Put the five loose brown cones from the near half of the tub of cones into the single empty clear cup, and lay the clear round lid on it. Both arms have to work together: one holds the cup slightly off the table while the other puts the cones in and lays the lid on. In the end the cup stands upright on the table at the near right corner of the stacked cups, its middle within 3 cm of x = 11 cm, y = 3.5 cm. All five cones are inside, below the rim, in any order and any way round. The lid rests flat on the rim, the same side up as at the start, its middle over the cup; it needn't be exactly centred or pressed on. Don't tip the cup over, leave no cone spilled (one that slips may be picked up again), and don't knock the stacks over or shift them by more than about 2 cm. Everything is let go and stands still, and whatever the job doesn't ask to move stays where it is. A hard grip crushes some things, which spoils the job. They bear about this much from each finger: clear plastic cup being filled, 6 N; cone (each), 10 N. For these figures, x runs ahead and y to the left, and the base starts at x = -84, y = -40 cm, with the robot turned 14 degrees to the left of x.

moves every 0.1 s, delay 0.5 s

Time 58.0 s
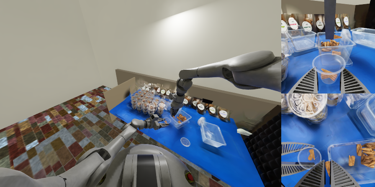C533 R575647378499600501594501534011e597529314 L563664375588533534535501406053e445599282 E500533

R489510498e492499504
R494512497e493500503
R497509500
R498508500
R500509498
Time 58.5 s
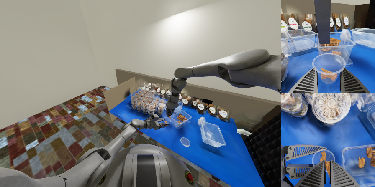C533 R565647377499600501594500534011e594528315 L563664375588533534535501406053e445599282 E500533

R501509498
R502509498
R502509499
R502508499
R502506498
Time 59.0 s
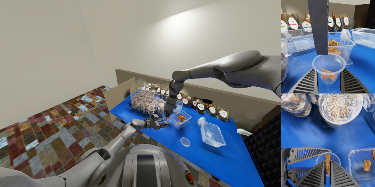C533 R562651376499600501594501535011e592528316 L563664375588533534535501406053e445599282 E500533

R502504498
R502503498
R502503498
R502503498
R502503498
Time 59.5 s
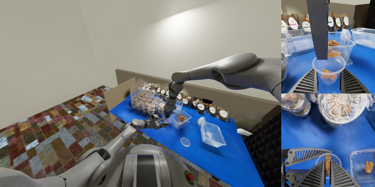C533 R562653376499600501594501534011e592530316 L563664375588533534535501406053e445599282 E500533

R501502499
hold
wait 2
R501506500
R502511500
R501514500
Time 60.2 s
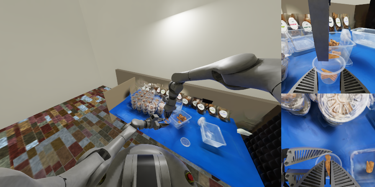C533 R562654376499600501594501535011e592531316 L563664375588533534535501406053e445599282 E500533

R498514500
R498508500499500500509
R498503499500500500509
R499501499500500500506
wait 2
R498499500
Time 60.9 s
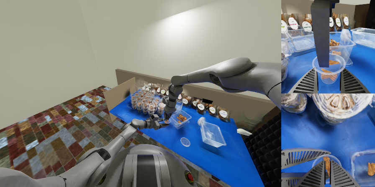C533 R563659376500600501594500534012e591533316 L563664375588533534535501406053e445599282 E500533

R500486500
R501474500
R514474502500498500500
R525482503500496500500
R533491501500495500500
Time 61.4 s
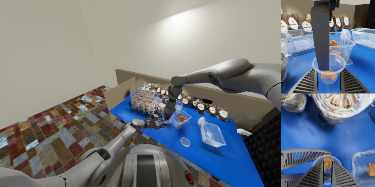C533 R563660376500600501594500534018e591534316 L563664375588533534535501406053e445599282 E500533

R536496500500494500500
R536498501500494500500
R535498503500494501500
R535498503500494501500
R535498503500495501500
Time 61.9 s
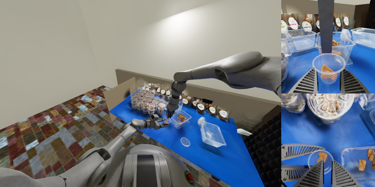C533 R569651376500600501592500538018e594529315 L563664375588533534535501406053e445599282 E500533

R535499504501494501500
R536501505501494500500
R528500504501495500500
R518509504501497501500
R513519503
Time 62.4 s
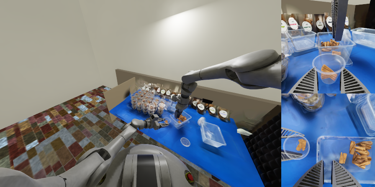C533 R590651376500600499587501550018e601527311 L563664375588533534535501406053e445599282 E500533

R506526499
R500526496
R497522498
R496517499e498517500
R495514499e499514500
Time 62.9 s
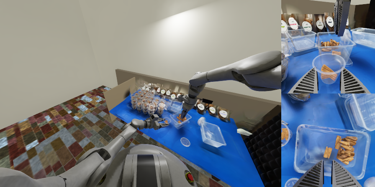C533 R602653378499600501583500556018e605528309 L563664375588533534535501406053e445599282 E500533

R499513494
R499510496
R496507498
R496507498
R496506499
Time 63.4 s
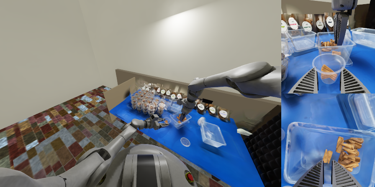C533 R601663377499600501583501557018e604535309 L563664375588533534535501406053e445599282 E500533

R496506498
R495506499
R496504500
R497502500
R497501501
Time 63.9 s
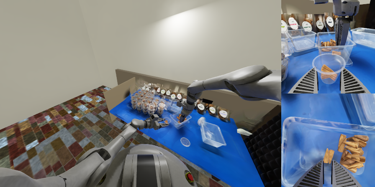C533 R601667376500600500583500556018e604538309 L563664375588533534535501406053e445599282 E500533

R498501501
R498501501
R497501501
R498501501
hold
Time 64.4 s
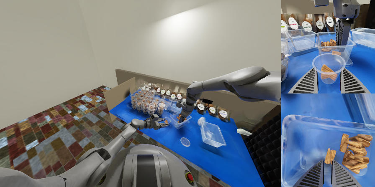C533 R601668375500600500583500556018e604539309 L563664375588533534535501406053e445599282 E500533

hold
hold
hold
R498502499
R496504498500501500500
R496506498
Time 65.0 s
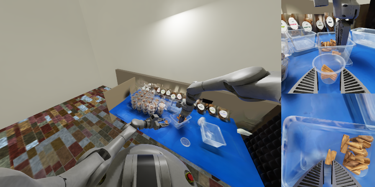C533 R600668375499600500583500556018e604539309 L563664375588533534535501406053e445599282 E500533

R498507497
R499507497
R498506498
R499505498
R499505499
R499504499500500499491
R500502500500500499491
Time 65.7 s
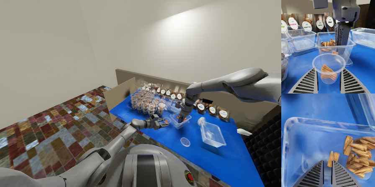C533 R598670375499600501583501555018e603540309 L563664375588533534535501406053e445599282 E500533

hold
hold
hold
hold
hold
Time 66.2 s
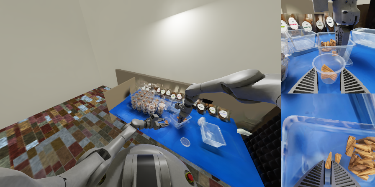C533 R598672375500600501583500555013e603541309 L563664375588533534535501406053e445599282 E500533

hold
R500490499
R500479499
R501464502
R503454503
R501453504
R498456504e508479495
R483469501500504501500e502490499
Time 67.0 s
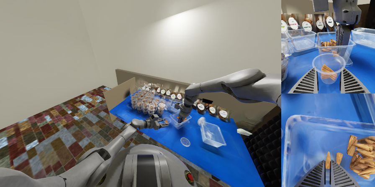C533 R597671374500600500583500556011e603539309 L563664375588533534535501406053e445599282 E500533

R472482497500507501500
R482493497500505499500
R481496498500504499500
R471496498500506500500
R466497496500506500500
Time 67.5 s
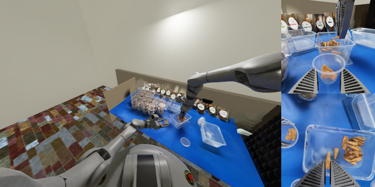C533 R595652374500600500584500555011e606529308 L563664375588533534535501406053e445599282 E500533

R467498495500506499500
R468498495500506499500
R472499496499505499500e488493507
R483500499e490492506
R488501506502502499500
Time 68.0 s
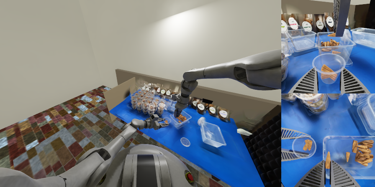C533 R579647373499600501590501544011e603528310 L563664375588533534535501406053e445599282 E500533

R488505505502503500500
R490507502
R496509500
R500510501
R501510501
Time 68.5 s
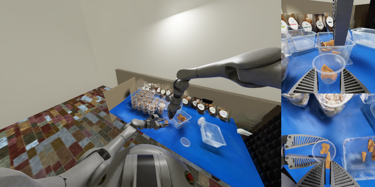C533 R567647371500600499593501536011e599527313 L563664375588533534535501406053e445599282 E500533

R501508501
R501507501
R501507502
R501508501
R501507501e497498502
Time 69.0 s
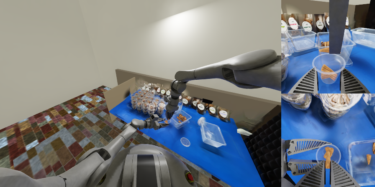C533 R564650371499600500594501535011e598528313 L563664375588533534535501406053e445599282 E500533

R502504501e497497502
R499498504
R498497504
R499498504
R499499504
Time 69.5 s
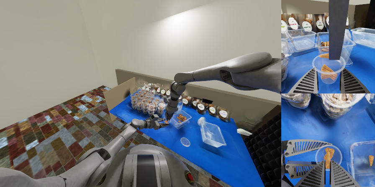C533 R564654370500600500594501535011e597530314 L563664375588533534535501406053e445599282 E500533

R500499502
hold
hold
hold
hold
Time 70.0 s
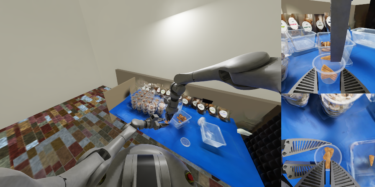C533 R564654371500600500594500535011e597529314 L563664375588533534535501406053e445599282 E500533

R500505501
R500510501
R500513500
R500515498
R500510498499500500508
R500506498499500500508
R500503498500500499506
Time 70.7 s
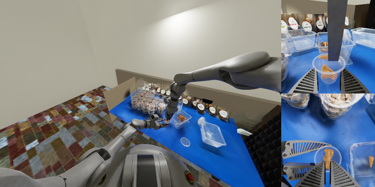C533 R564655372499600501594500535011e596530314 L563664375588533534535501406053e445599282 E500533

R500502497
R499502498
hold
R502488500
R504476499
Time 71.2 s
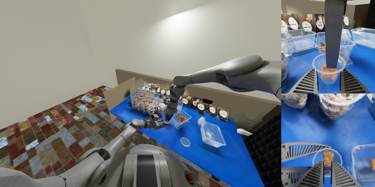C533 R564658372499600501594500534017e596532314 L563664375588533534535501406053e445599282 E500533

R517477505
R530485510
R523493507
R524497506
R531499509
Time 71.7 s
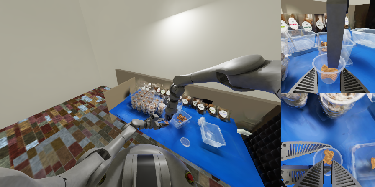C533 R564656372500600501594500535018e596531314 L563664375588533534535501406053e445599282 E500533

R537499510
R524501504
R524502504499501500500
R531502507
R536502509
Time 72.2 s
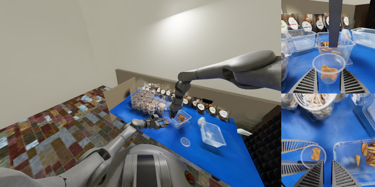C533 R578650376500600501594500535018e599529313 L563664375588533534535501406053e445599282 E500533

R521502505
R515509505
R517516506
R512525504
R503527501
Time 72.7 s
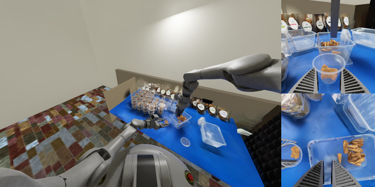C533 R591650380500600500594500534018e599531313 L563664375588533534535501406053e445599282 E500533

R499525498
R500520498
R499517499
R499514500
R499512500
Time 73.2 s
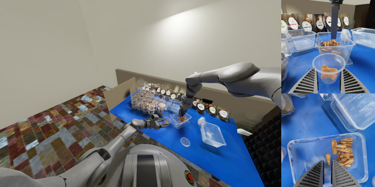C533 R599656382500600501594500534018e597537313 L563664375588533534535501406053e445599282 E500533

R499510499
R500508499
R500508500
R499508500
R499508500
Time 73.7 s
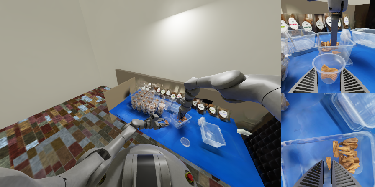C533 R599664382500600500594500534018e595543313 L563664375588533534535501406053e445599282 E500533

R499506500
R500504500
R500502500
hold
hold
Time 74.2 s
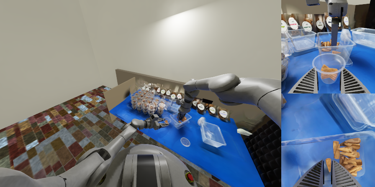C533 R599667382500600500594500534018e593546313 L563664375588533534535501406053e445599282 E500533

hold
R500504498
R501506497
R500506497
R499506499
R498506499
R497506500
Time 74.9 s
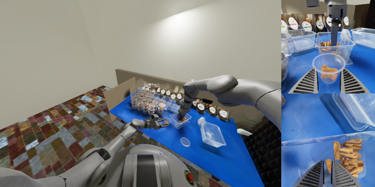C533 R599668382500600500594500534018e593548313 L563664375588533534535501406053e445599282 E500533

R497506500
R496506500
R497504500500500501492
R497501501500500501492
R498500501
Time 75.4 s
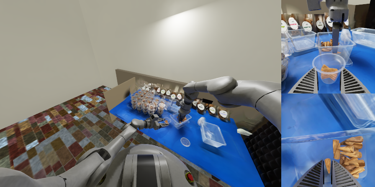C533 R600671381501600500594499534018e593549313 L563664375588533534535501406053e445599282 E500533

hold
hold
hold
hold
hold
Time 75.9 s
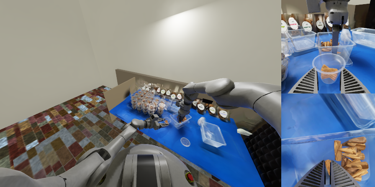C533 R600672381500600500594500534011e593550313 L563664375588533534535501406053e445599282 E500533

R499489500
R499478500
R501460502
R501450503
R498450503
R495456502
R482471499
R470483498
R474491496
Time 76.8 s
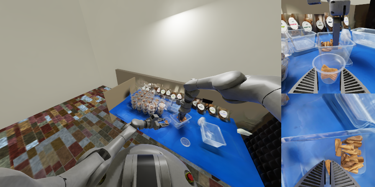C533 R599664380500600500594500535011e596542313 L563664375588533534535501406053e445599282 E500533

R475493495
R469494495
R465494494
R478496496
R478496497
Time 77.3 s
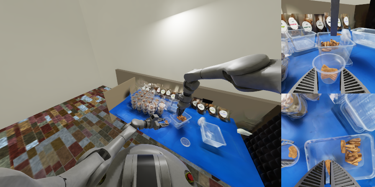C533 R591649380500600500594500535011e599530313 L563664375588533534535501406053e445599282 E500533

R471495496
R468495495
R480496497
R484501500
R484504501
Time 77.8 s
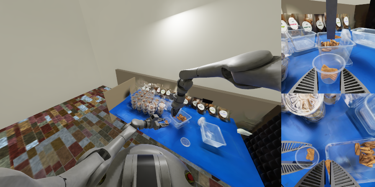C533 R577648378500600500594500534011e597528314 L563664375588533534535501406053e445599282 E500533

R485506499
R492509499
R497510499e496500502
R499509500e496499502
R498505502
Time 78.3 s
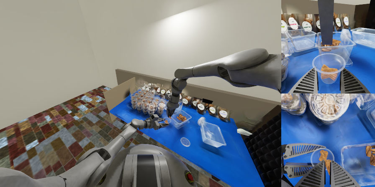C533 R566647376500600500594500534011e594527315 L563664375588533534535501406053e445599282 E500533

R497503502
R499505501
R500507499
R500507499
R501504500
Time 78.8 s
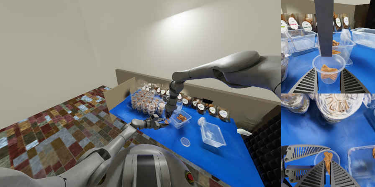C533 R563652375500600500594500535011e592528316 L563664375588533534535501406053e445599282 E500533

R501502500
hold
hold
hold
hold
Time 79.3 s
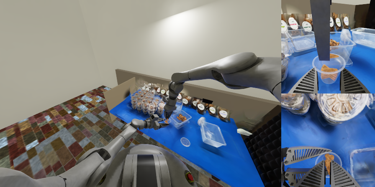C533 R562654375499600500594500534011e591530316 L563664375588533534535501406053e445599282 E500533

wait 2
R498501499
R495502499
R496505499
R498508499
R499510500
R500511500
R500508500500500500508
R500503500500500500508
R500500500500500500506
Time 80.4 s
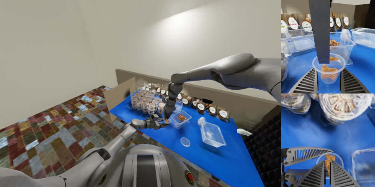C533 R561656375500600500594500534011e591531316 L563664375588533534535501406053e445599282 E500533

hold
hold
hold
R501488499
R502475498
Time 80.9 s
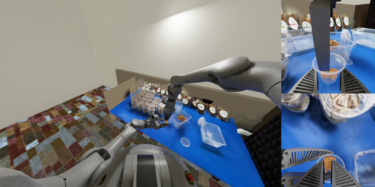C533 R562658375500600500594500534018e591532317 L563664375588533534535501406053e445599282 E500533

R511476488500500500513
R519484478500500500513
R522493473500501500522
R522497474501501501517
R522499473501500501509
R514499484
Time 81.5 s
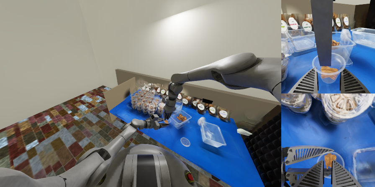C533 R562654373500600500594500535021e593529315 L563664375588533534535501406053e445599282 E500533

R514499484501501500515
R519501477500500500515
R522501472500500500508e529504473
R513500484e520505481
R514501481500501501515
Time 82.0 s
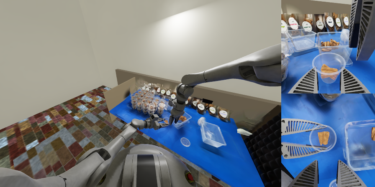C533 R573652359499600500594501535045e609523306 L563664375588533534535501406053e445599282 E500533

R519502475500500500515
R523502471500500500508
R513499484
R513502484501500501513
R518507478501500500513
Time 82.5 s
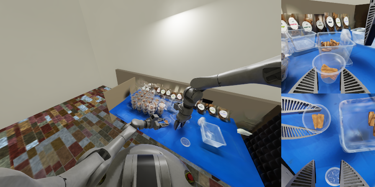C533 R580654349500600500594500535062e618523297 L563664375588533534535501406053e445599282 E500533

R515506479500500501508
R508511490
R504517494
R503520493e502514497
R502514494e501511497
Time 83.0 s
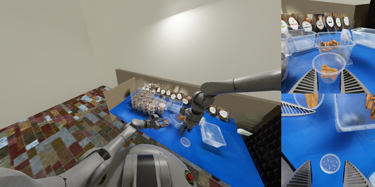C533 R589656338500600500593500536080e625525287 L563664375588533534535501406053e445599282 E500533

R502513495
R501511499
R500510500
R500508501
R500507501
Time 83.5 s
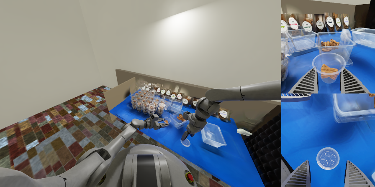C533 R592663333499600500593501536085e628529281 L563664375588533534535501406053e445599282 E500533

R500506501
R499506501
R499506501
R500504501
R500502501
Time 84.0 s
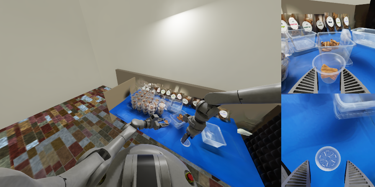C533 R593667332499600500593501535085e628531282 L563664375588533534535501406053e445599282 E500533

hold
hold
R500500502
R500500502
hold
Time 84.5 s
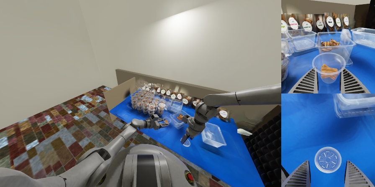C533 R593669332499600500593501535085e628532283 L563664375588533534535501406053e445599282 E500533

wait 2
R499504502
R499509503
R500511501
R500511499
R500507499
R500504499
R500502500500500499475
R500501500500500499475
R500500499500501500490
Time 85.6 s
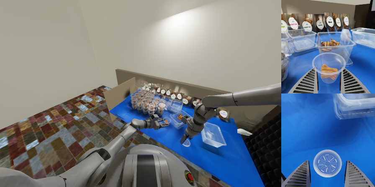C533 R593673333499600500593501536085e627533284 L563664375588533534535501406053e445599282 E500533

hold
hold
R500500500500500500495
R500500500500500500505
hold
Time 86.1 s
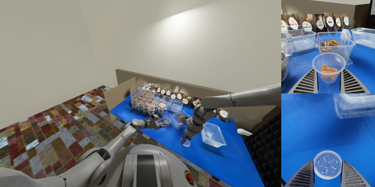C533 R593674333500600500593500536065e626534285 L563664375588533534535501406053e445599282 E500533

R499490500
R499480501
R497467505
R495460509
R491455516e500488501
R489452521e497488506
R487466522
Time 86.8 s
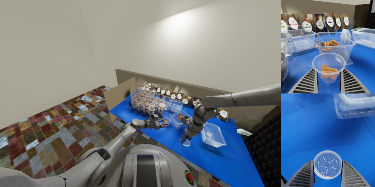C533 R592672333500600500594500535065e627533284 L563664375588533534535501406053e445599282 E500533

R485477527
R486486524501499498500
R485493524
R481497528
R479499528500499498500
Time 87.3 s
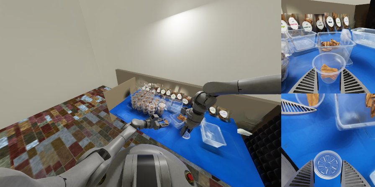C533 R587651340499600500594501534065e625527287 L563664375588533534535501406053e445599282 E500533

R479500526
R479500528
R479500526
R479501525499500499500
R480501523
